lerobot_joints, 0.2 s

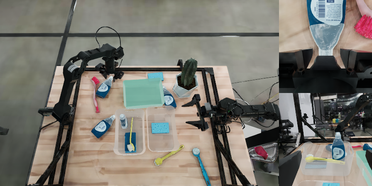R joints 2 5 1 5 -5 3, -23 -215 211, -11 99 3, 99 12 -4, 80. L joints 52 134 101 -74 3 -15, 285 215 17, -25 10 -96, 40 92 -1, 57. Camera -297 13 1043, 42 0 -91, 0 -100 0
{"right_j1.pos": 2.3, "right_j2.pos": 5.0, "right_j3.pos": 1.5, "right_j4.pos": 4.6, "right_j5.pos": -4.6, "right_j6.pos": 3.1, "right_grip.pos": 100, "left_j1.pos": 52.3, "left_j2.pos": 133.8, "left_j3.pos": 100.6, "left_j4.pos": -73.7, "left_j5.pos": 3.0, "left_j6.pos": -14.6, "left_grip.pos": 71}

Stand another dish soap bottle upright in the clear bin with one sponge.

{"right_j1.pos": 2.3, "right_j2.pos": 5.0, "right_j3.pos": 1.5, "right_j4.pos": 4.6, "right_j5.pos": -4.6, "right_j6.pos": 3.1, "right_grip.pos": 100, "left_j1.pos": 52.4, "left_j2.pos": 134.5, "left_j3.pos": 100.7, "left_j4.pos": -73.4, "left_j5.pos": 2.9, "left_j6.pos": -14.4, "left_grip.pos": 65}
